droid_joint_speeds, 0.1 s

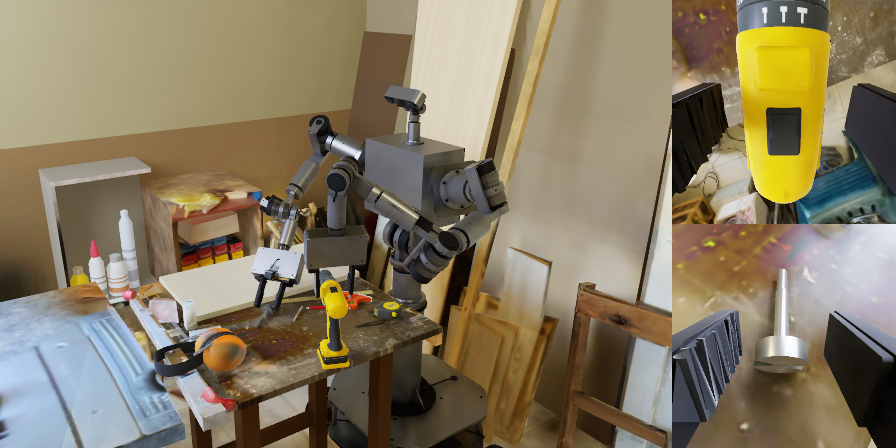R joints 150 -97 -109 -70 17 73 16, 503 38 39, 57 41 -71, 59 -81 -1, 50. L joints 12 55 -59 -72 -84 116 59, 475 342 203, -8 -18 -98, -92 39 1, 72. Camera 1237 1479 870, -53 -78 -34, -83 56 0

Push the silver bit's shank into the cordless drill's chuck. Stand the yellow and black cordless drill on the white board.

[-0.01, -0.01, -0.01, 0.07, 0.00, -0.07, -0.01, 0.31, 0.10, 0.02, 0.00, -0.06, 0.03, -0.07, -0.01, 0.00]
